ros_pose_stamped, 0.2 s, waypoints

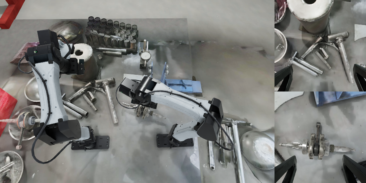R 169 -69 177, 35 -13 -93, -29 -96 2, 75. L 275 275 300, 45 0 -90, 0 -100 0, 98. Camera -169 -5 888, 48 -3 -88, -3 -100 1
right_pose: {position: {x: 0.1693, y: -0.0686, z: 0.1773}, orientation: {x: 0.971, y: -0.141, z: 0.186, w: 0.040}}
right_gripper: {position: 0.0750}
left_pose: {position: {x: 0.2753, y: 0.2750, z: 0.3004}, orientation: {x: -0.974, y: 0.002, z: -0.229, w: 0.000}}
left_gripper: {position: 0.0982}

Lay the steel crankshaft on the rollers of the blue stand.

right_pose: {position: {x: 0.1682, y: -0.0623, z: 0.1470}, orientation: {x: 0.960, y: -0.184, z: 0.207, w: 0.044}}
right_gripper: {position: 0.0744}
